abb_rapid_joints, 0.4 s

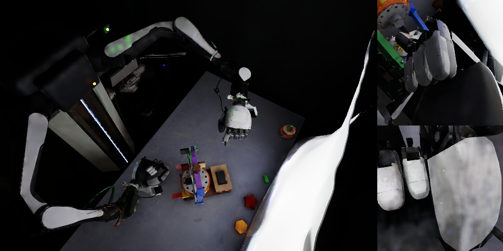R joints -55 -82 77 112 -61 39, 320 19 50, 70 70 -11, 71 -70 8, 0, tips 12 83 74, 10 58 77, 20 75 15, 38 74 5, 55 71 -2. L joints 16 -52 95 83 -62 -24, 458 227 201, -36 -49 -80, 62 -76 18, 33, tips 22 -100 76, 22 -41 77, 18 -72 14, 37 -71 2, 52 -70 -7. Camera 555 -161 951, -28 41 -87, 83 56 0
T_ROB_R: MoveAbsJ [-55.5,-82.3,77.2,111.9,-61.1,38.5], vmax, fine, tool0;
T_ROB_R: g_MoveTo 0.0;
T_ROB_R: Set_thumb [12.5,82.7,73.6];
T_ROB_R: Set_index [10.1,57.9,76.8];
T_ROB_R: Set_middle [19.6,74.5,14.5];
T_ROB_R: Set_ring [37.8,73.5,5.3];
T_ROB_R: Set_little [55.3,70.6,-2.3];
T_ROB_L: MoveAbsJ [16.1,-52.2,94.9,82.8,-62.5,-24.0], vmax, fine, tool0;
T_ROB_L: g_MoveTo 32.8;
T_ROB_L: Set_thumb [22.1,-99.8,75.9];
T_ROB_L: Set_index [21.8,-40.8,76.8];
T_ROB_L: Set_middle [18.4,-72.5,13.9];
T_ROB_L: Set_ring [36.6,-71.5,2.5];
T_ROB_L: Set_little [51.6,-70.2,-6.6];

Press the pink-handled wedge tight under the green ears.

T_ROB_R: MoveAbsJ [-57.0,-75.9,69.6,112.4,-60.4,36.8], vmax, fine, tool0;
T_ROB_R: g_MoveTo 43.0;
T_ROB_R: Set_thumb [10.9,96.0,77.4];
T_ROB_R: Set_index [9.3,44.4,82.4];
T_ROB_L: g_MoveTo 37.0;
T_ROB_L: Set_thumb [22.2,-99.2,75.9];
T_ROB_L: Set_index [21.9,-40.9,76.7];
T_ROB_L: Set_little [51.7,-70.2,-6.5];
